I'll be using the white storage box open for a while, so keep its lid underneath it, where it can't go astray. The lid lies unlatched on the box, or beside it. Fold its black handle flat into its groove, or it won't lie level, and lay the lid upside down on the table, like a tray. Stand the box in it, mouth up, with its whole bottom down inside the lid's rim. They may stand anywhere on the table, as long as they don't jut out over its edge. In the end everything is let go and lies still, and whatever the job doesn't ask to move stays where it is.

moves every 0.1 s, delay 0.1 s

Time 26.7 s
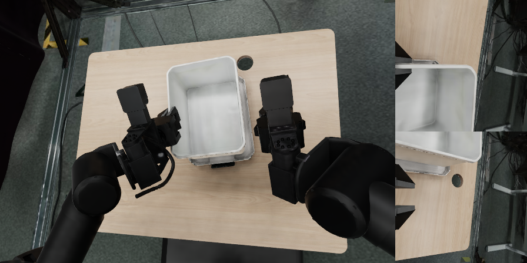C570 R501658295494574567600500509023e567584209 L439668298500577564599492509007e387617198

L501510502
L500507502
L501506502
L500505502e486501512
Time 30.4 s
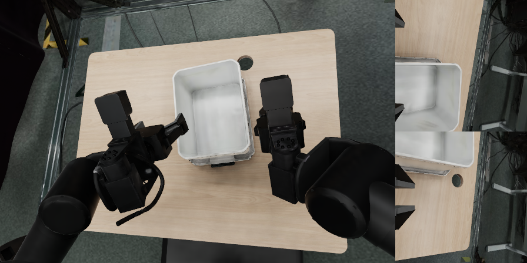C570 R501658295494574567600500509023e567584209 L440650289500576564599491509090e375616201

hold
hold
hold
hold
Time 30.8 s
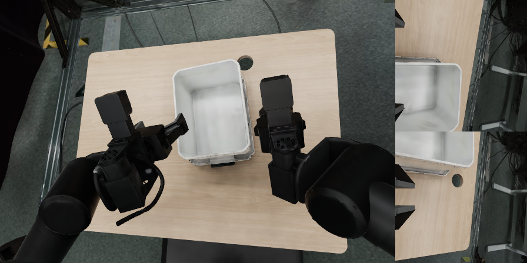C570 R501658295494574567600500509023e567584209 L440650289501576564599491509090e375616201

done
